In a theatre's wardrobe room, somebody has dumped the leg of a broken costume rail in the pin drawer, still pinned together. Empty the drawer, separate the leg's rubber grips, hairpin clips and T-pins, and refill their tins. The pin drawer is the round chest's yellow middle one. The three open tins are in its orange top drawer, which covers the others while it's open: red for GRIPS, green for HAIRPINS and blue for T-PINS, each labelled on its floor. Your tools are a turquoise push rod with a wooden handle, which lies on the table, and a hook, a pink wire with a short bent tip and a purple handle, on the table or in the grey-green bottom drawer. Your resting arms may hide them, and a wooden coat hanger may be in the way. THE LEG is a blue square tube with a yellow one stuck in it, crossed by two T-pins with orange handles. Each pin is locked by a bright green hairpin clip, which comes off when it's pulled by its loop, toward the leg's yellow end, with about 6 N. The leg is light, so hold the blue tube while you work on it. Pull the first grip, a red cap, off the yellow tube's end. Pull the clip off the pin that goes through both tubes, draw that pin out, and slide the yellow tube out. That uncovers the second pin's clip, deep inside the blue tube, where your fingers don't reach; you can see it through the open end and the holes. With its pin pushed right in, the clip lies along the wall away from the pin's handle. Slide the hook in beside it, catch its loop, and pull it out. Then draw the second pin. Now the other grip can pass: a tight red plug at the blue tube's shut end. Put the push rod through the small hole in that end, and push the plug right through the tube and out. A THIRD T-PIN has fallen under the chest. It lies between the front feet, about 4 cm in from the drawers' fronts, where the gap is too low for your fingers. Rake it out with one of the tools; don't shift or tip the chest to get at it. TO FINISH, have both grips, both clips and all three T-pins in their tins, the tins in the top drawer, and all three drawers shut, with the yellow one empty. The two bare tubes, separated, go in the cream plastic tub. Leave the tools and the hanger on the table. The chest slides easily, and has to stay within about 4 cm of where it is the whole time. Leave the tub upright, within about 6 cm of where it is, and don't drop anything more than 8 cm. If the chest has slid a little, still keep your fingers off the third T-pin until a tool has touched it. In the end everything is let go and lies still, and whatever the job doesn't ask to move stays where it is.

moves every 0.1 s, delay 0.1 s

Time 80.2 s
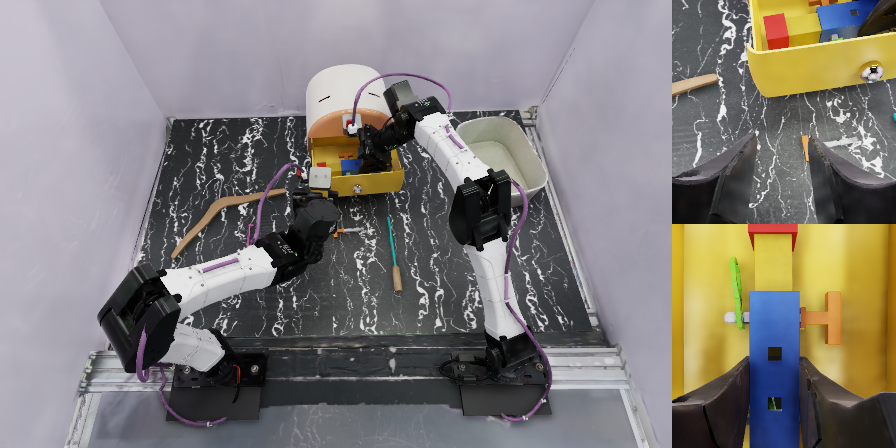C560 R504709412423564499492492599032 L482697377505534594600503494040

R501480498
R502466496499500505490
R502453494499499510490
R502439492499498517490
R499424491500497524490
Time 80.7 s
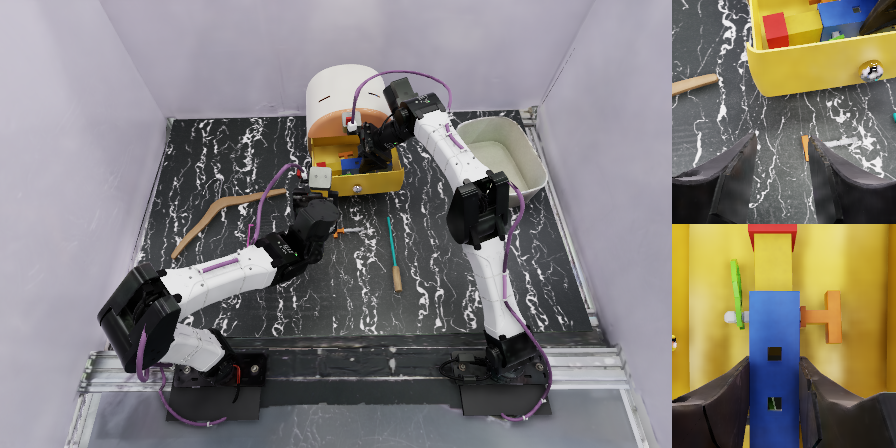C560 R504707412423564498492494599032 L482697377505534594600503494040

R499414494500497530490
R501426494500498525490
R500415494502498528490
R497421493505497523490
R496427491506497519490
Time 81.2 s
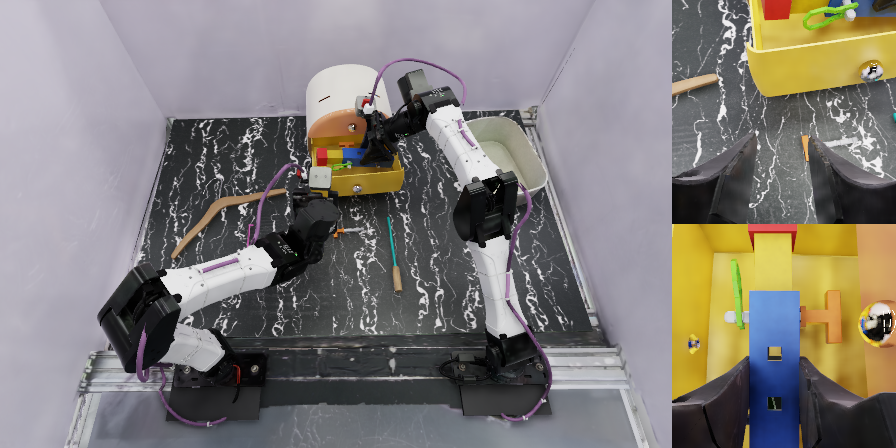C560 R505697412412548495493499600032 L482697377505534594600503494040

R497437491506497514490
R499446492506498511490
R501450493505498510490
R501451493506498509490
R501453493506498509490
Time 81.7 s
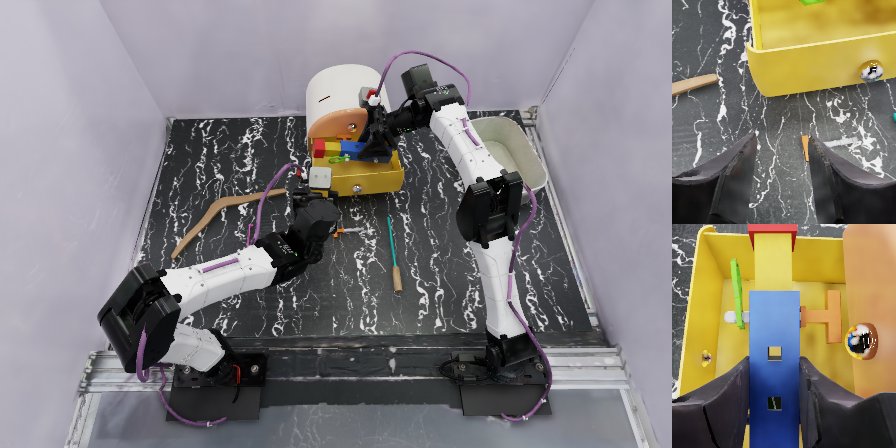C560 R504691412409541494492498600032 L482697377505534594600503494040

R502461493505499507490
R501473494504499505490
R500490498
R499509502
R499523505495500497490
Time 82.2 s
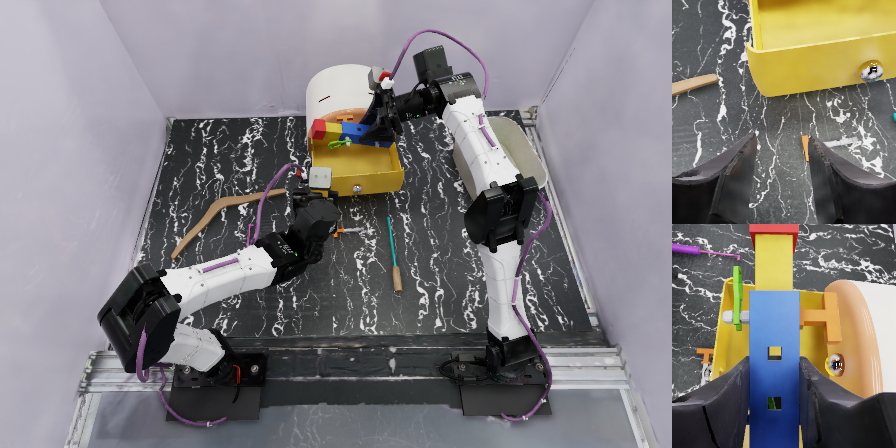C560 R504674409405532496491488599032 L482697377505534594600503494040

R499525505495501496490
R499524505495501497490
R500519504497501497490
R500512502498501497490
R500507503
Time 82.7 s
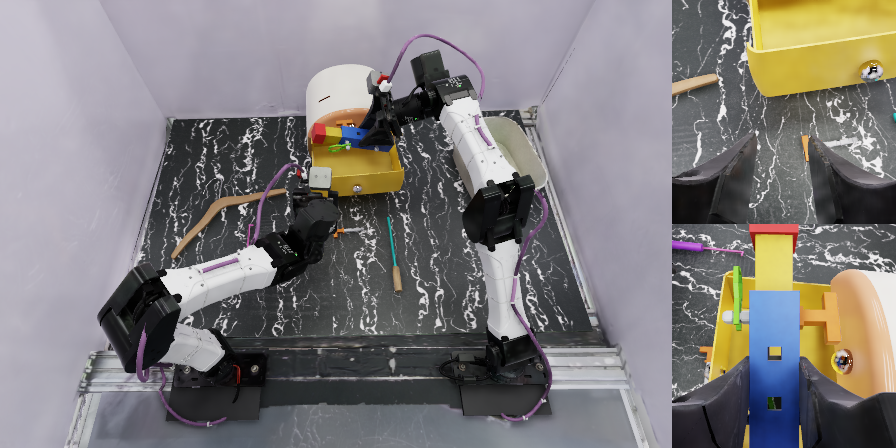C560 R504678410406533494491492599032 L482697377505534594600503494040

R500504502
hold
R501495501
R501493500
R500494500
